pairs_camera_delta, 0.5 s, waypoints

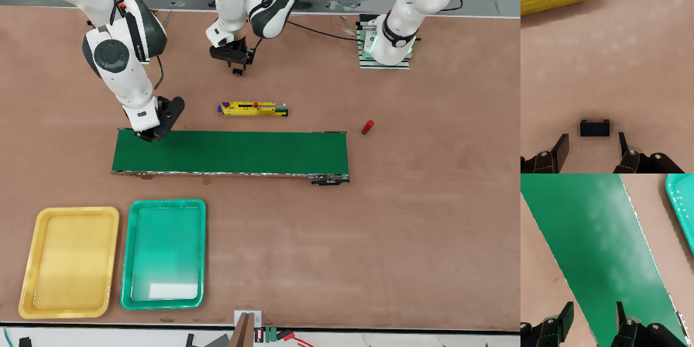R -308 -132 960, -1 31 95, -44 85 -29, 50. L -87 -413 1186, 0 31 95, -97 -22 7, 57. Camera 1036, 1 -32 -95

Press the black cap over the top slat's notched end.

R: grip=-1 | L: position x=-1 y=+5 z=+17 rotation rx=+0.0 ry=-0.3 rz=+0.2 grip=+1
